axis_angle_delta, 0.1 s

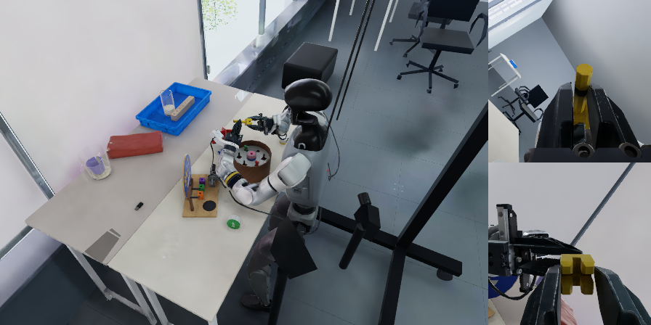R 247 -113 214, 62 65 44, 35 -73 59, 23. L 285 -84 226, 6 -88 47, -51 38 78, 10. Camera -102 813 966, 26 -66 -70, -93 -38 1

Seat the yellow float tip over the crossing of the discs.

right position: 0.0 0.0 0.0; gripper: 0.0
left position: 0.0 0.0 0.0; rotation: 0.12 -0.73 0.67 0.1; gripper: 0.0
